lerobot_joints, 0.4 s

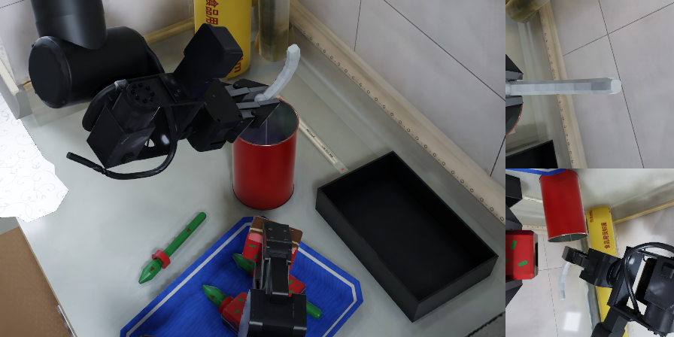R joints -59 -70 105 -132 28 12 -25, 341 -44 182, 55 83 -6, 17 -4 98, 42. L joints -110 31 -155 -130 93 -37 85, 456 155 174, 90 12 -41, 1 -97 -25, 16. Camera 90 -409 829, 35 55 -76, 85 -53 0
{"right_j1.pos": -58.8, "right_j2.pos": -69.8, "right_j3.pos": 105.1, "right_j4.pos": -131.8, "right_j5.pos": 28.4, "right_j6.pos": 11.8, "right_j7.pos": -25.4, "right_grip.pos": 39, "left_j1.pos": -110.0, "left_j2.pos": 31.4, "left_j3.pos": -155.5, "left_j4.pos": -130.1, "left_j5.pos": 93.0, "left_j6.pos": -37.2, "left_j7.pos": 84.9, "left_grip.pos": 15}

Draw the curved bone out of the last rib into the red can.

{"right_j1.pos": -58.8, "right_j2.pos": -69.9, "right_j3.pos": 105.1, "right_j4.pos": -131.8, "right_j5.pos": 28.4, "right_j6.pos": 11.8, "right_j7.pos": -25.4, "right_grip.pos": 0, "left_j1.pos": -109.4, "left_j2.pos": 31.2, "left_j3.pos": -155.5, "left_j4.pos": -129.6, "left_j5.pos": 92.7, "left_j6.pos": -37.5, "left_j7.pos": 85.0, "left_grip.pos": 32}
